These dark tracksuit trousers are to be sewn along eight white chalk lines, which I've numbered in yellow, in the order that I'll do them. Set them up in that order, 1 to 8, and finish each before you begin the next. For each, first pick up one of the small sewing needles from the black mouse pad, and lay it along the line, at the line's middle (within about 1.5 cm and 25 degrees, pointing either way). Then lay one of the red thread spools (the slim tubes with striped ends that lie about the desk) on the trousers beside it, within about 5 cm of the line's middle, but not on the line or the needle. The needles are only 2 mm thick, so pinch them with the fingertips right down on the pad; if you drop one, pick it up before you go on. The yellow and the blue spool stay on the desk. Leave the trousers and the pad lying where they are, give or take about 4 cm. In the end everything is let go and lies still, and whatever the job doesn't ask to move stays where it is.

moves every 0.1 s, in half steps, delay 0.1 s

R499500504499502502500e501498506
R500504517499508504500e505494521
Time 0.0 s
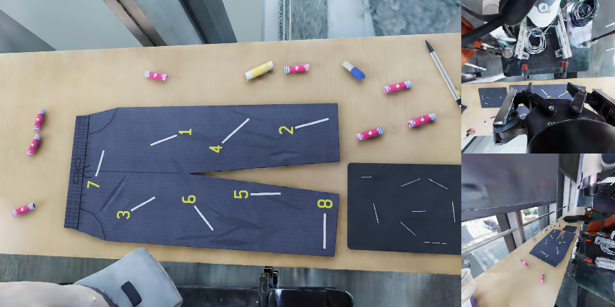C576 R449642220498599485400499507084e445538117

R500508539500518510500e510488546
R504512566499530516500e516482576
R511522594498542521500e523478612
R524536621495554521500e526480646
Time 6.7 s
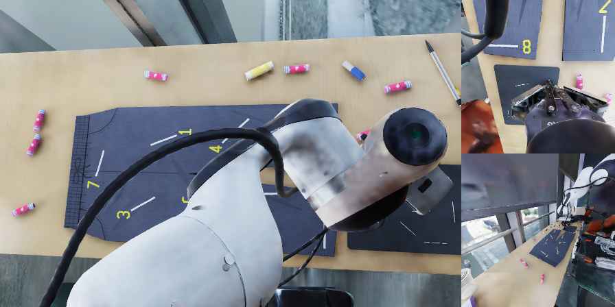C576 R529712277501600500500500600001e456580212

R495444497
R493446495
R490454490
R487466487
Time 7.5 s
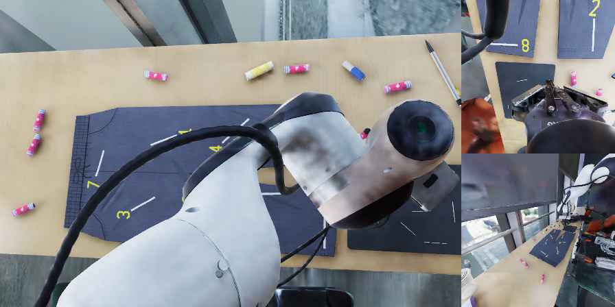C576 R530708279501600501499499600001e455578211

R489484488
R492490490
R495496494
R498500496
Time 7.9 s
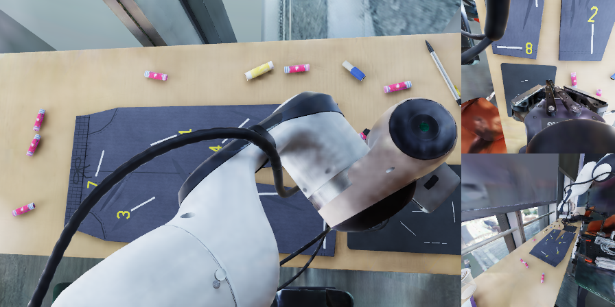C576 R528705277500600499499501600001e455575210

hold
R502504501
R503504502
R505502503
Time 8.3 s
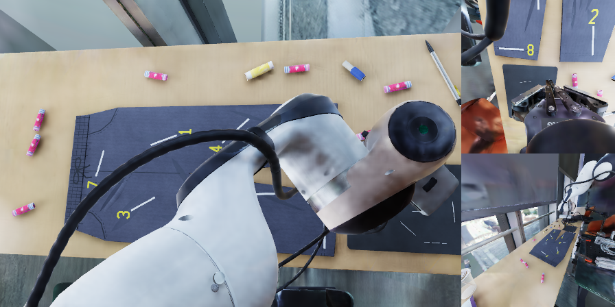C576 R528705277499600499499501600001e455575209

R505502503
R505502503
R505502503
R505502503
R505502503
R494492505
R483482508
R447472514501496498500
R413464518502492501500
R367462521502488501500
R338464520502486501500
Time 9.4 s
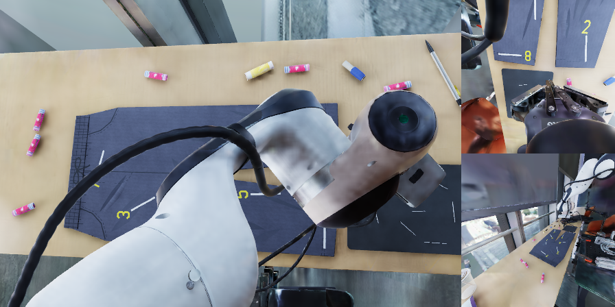C576 R521703280500600499496501600001e451573209

R322468519502486501500
R319474517502486501500
R323482515503486499500
R330486515503484499500
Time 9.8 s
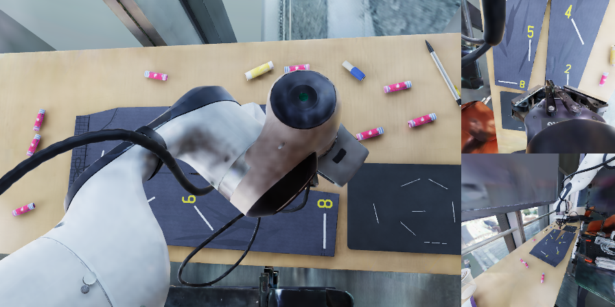C576 R494699285500600499488501599001e439567205

R332492516503484499500
R331496517502484501500
R331502520502486501500
R332506523502486501500
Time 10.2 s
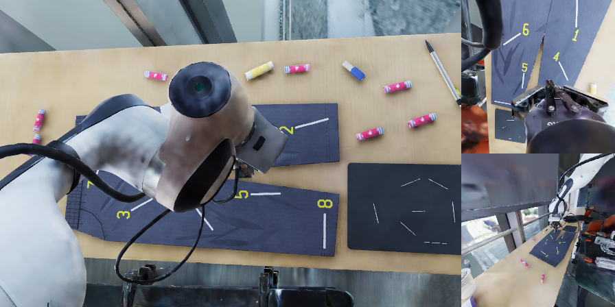C576 R467699289500600499480501598001e429565201

R337514526502486501500
R339520530503486499500
R366526532503488499500
R391536535503490499500
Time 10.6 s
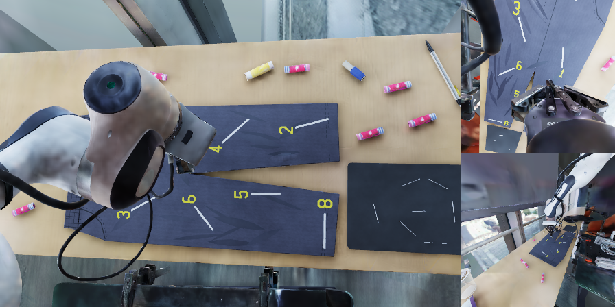C576 R440700291499600499472501596001e421566198

R428542531501492498500
R454546529
R478544526
R489540524
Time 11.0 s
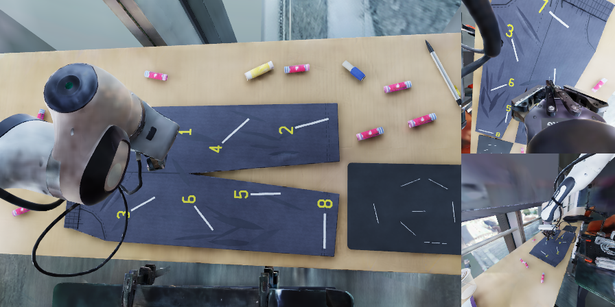C576 R428704293500600499468501595001e416569199

R493530522
R495520518
R495514518
R495510518
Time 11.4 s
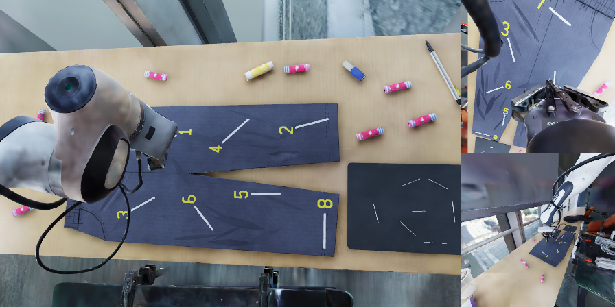C576 R427708293501600498467502595001e414572200

R496508517
R496508517
R495510514
R498508511
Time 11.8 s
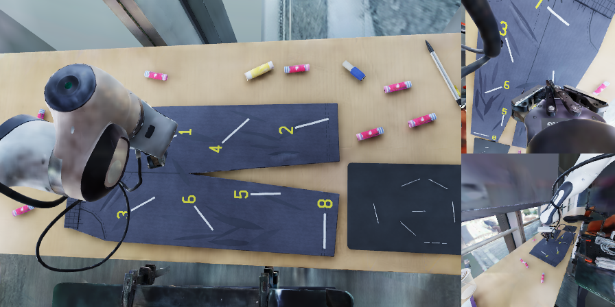C576 R427708295501600499468501595001e415572201

R498506506
hold
hold
hold
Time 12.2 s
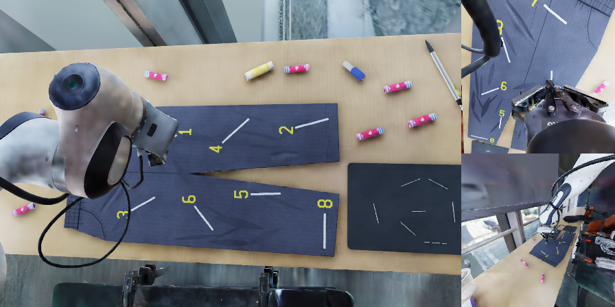C576 R427709296500600499469501595001e415573202

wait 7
R494502508500496500500
R489506519500492500500
R490510518500494500500
R495514511
R502516504498498499514
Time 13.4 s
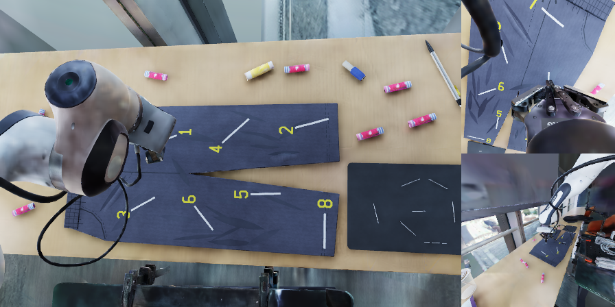C576 R425709297500600500466500594001e415574202

R504512501498498499512
R503496507500490500510
R502480511500484500500
R500470524500460500523
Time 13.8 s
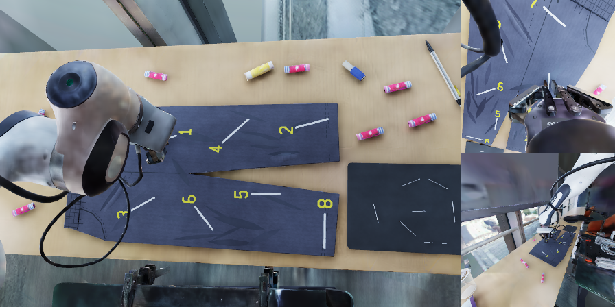C576 R425710297500600500464500593012e415574203

R499462530500440500524
R498460538498418499522
R496462541497402498513
R495468543497392498505
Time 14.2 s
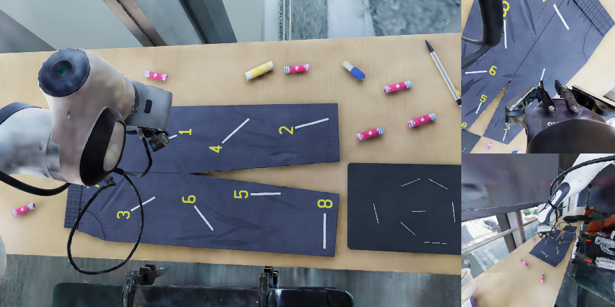C576 R424706303500600503438498578034e417574203

R496476545497388498500
R496482545495386497500
R496488548495386497500
R498496552496386495500
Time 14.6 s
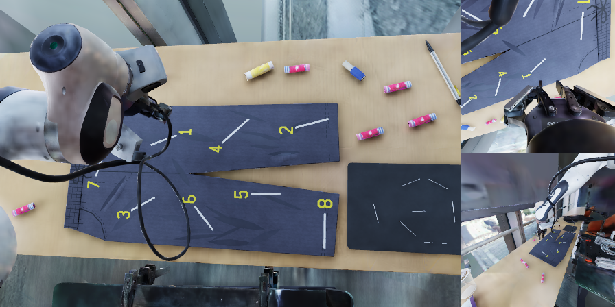C576 R422701310499600504405498532036e422575206

R499506555497386493500
R500514556497386493500
R500518556498384492500
R501520559498384492500
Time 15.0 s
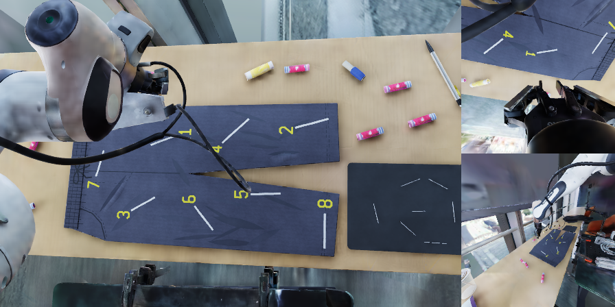C576 R421700318498600504403499474036e427579210

R501520559498384492500
R501522559498388492500
R501524559498390492500
R503528553498404492500
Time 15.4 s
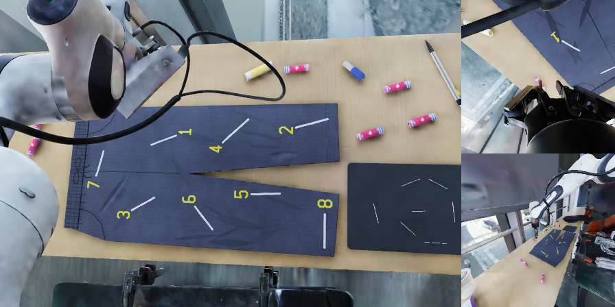C576 R420701326497600504434501425036e431586214

R502532547498416492500
R504534537498436492500
R504536527498452492500
R506530516497472493500
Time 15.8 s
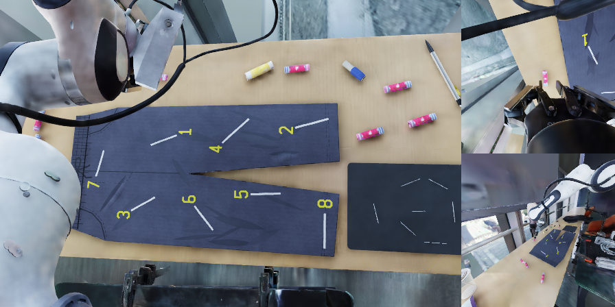C576 R419703332497600504470503405036e434595217

R506522509497484493500
R507514505496492495500
R507510500496494495500
R508508498496496495500
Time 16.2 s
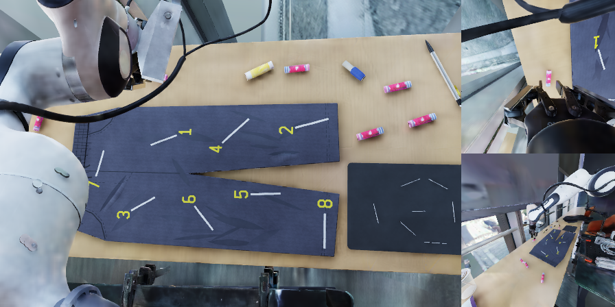C576 R419705334497600505478504403036e434599219

R509510497496498495500
R507510497
R504508498
R503504499
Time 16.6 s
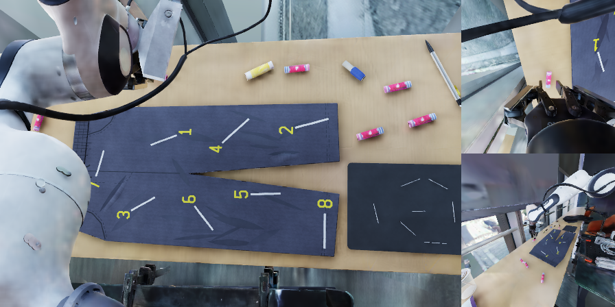C576 R420706333499600504479503402036e434600219

hold
hold
hold
hold
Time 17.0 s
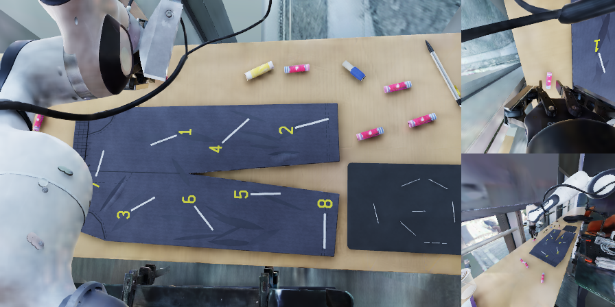C576 R420707334499600503479503402036e434601219

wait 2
R498516496
R498530496498504499500
R498538496
R498540499
R498530503
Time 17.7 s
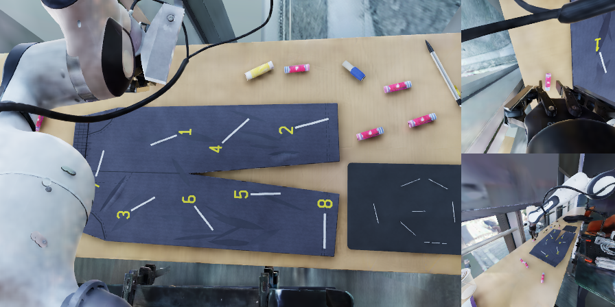C576 R420710332500600502478502402036e434602219

R498520506
R499510509
R499504509
R499502509
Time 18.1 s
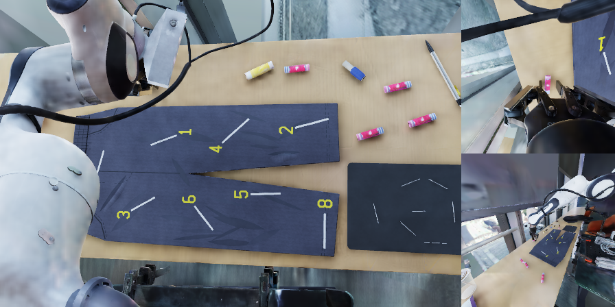C576 R420713332500600501478501402036e434605220

R499502509
R500502507503502499464
R500504507503502499464
R499504504503502499466
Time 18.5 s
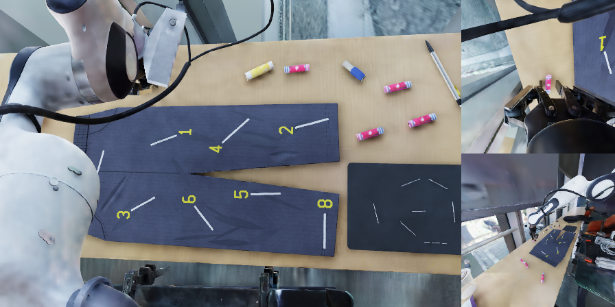C576 R420713332500600502477502403030e434605220

R499504504503500499475
R499502504503500499484
R501504503502500501487
R500492500500500500487
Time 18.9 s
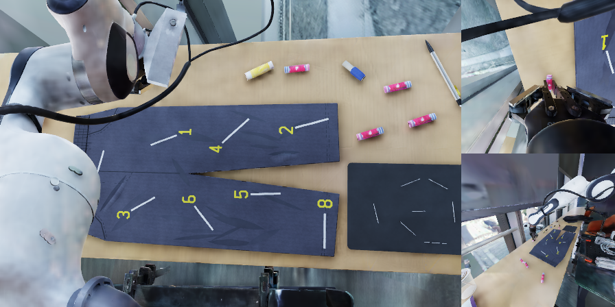C576 R420713333500600502477502403013e434605220

R500482500500500500487
R500464500
R501448498
R501452496
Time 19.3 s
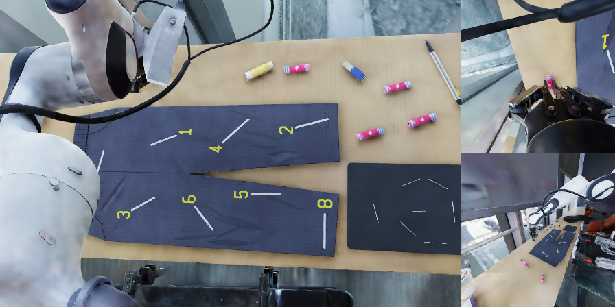C576 R420712334499600503477503403013e434605220

R502462489
R503474485
R504484481
R503486478494500498490
